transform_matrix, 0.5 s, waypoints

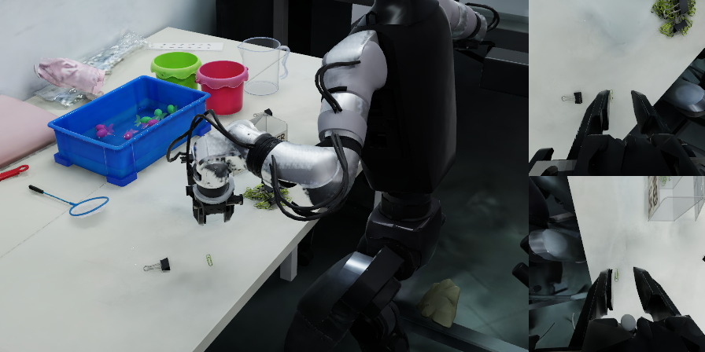R 164 -236 74, 10 52 -85, 98 -19 0, 30. L 183 244 72, 25 -33 -91, -76 -65 3, 32. Camera -390 1056 759, 43 -74 -52, -86 -51 0
right matrix: 0.163 0.981 0.103 0.164 0.831 -0.193 0.522 -0.236 0.532 0.000 -0.847 0.074; gripper: 0.030
left matrix: 0.599 -0.761 0.249 0.183 -0.687 -0.648 -0.329 0.244 0.411 0.026 -0.911 0.072; gripper: 0.032

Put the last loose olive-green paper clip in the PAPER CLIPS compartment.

right matrix: 0.166 0.983 0.074 0.150 0.852 -0.181 0.492 -0.247 0.497 -0.018 -0.868 0.006; gripper: 0.032
left matrix: 0.627 -0.733 0.264 0.176 -0.671 -0.680 -0.296 0.268 0.396 0.008 -0.918 0.006; gripper: 0.033
